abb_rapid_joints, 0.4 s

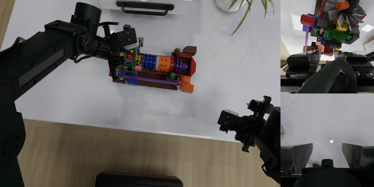R joints -9 94 26 16 1 -90, 320 -311 152, 55 -10 -83, -82 14 -56, 58. L joints -10 132 91 -27 35 57, 471 70 182, 17 -62 -77, 97 26 1, 32. Camera 207 12 773, 24 2 -97, 7 -100 0
T_ROB_R: MoveAbsJ [-9.3,93.7,25.7,15.6,1.3,-90.2], vmax, fine, tool0;
T_ROB_R: g_MoveTo 57.7;
T_ROB_L: MoveAbsJ [-10.3,131.5,91.2,-26.8,35.2,57.5], vmax, fine, tool0;
T_ROB_L: g_MoveTo 32.1;

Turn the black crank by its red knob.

T_ROB_R: g_MoveTo 58.6;
T_ROB_L: MoveAbsJ [-10.3,131.9,91.3,-26.5,35.6,57.4], vmax, fine, tool0;
T_ROB_L: g_MoveTo 0.0;
